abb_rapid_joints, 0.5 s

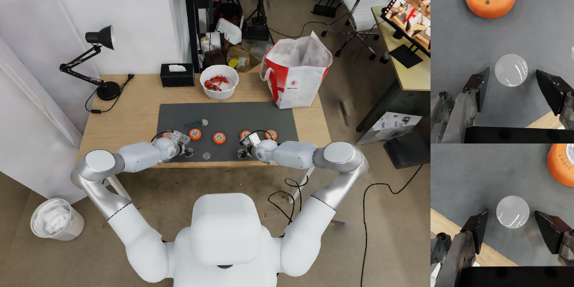R joints 53 53 -114 101 122 -16 14, 565 -136 12, 42 26 -87, 51 -86 -1, 57. L joints -54 -54 116 -96 -118 18 -6, 586 153 13, 42 -28 -87, -55 -84 0, 57. Camera -110 22 1262, 51 -1 -86, -4 -100 -1
T_ROB_R: MoveAbsJ [53.4,53.0,-114.3,101.1,121.8,-16.3,13.5], vmax, fine, tool0;
T_ROB_R: g_MoveTo 56.7;
T_ROB_L: MoveAbsJ [-53.6,-53.8,115.8,-95.8,-117.8,18.2,-6.4], vmax, fine, tool0;
T_ROB_L: g_MoveTo 56.7;

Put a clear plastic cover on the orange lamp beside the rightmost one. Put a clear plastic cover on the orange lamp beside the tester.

T_ROB_R: MoveAbsJ [53.3,52.8,-114.4,101.2,121.5,-15.9,13.8], vmax, fine, tool0;
T_ROB_R: g_MoveTo 32.5;
T_ROB_L: MoveAbsJ [-53.5,-53.9,115.9,-95.7,-117.4,17.9,-6.4], vmax, fine, tool0;
T_ROB_L: g_MoveTo 32.7;
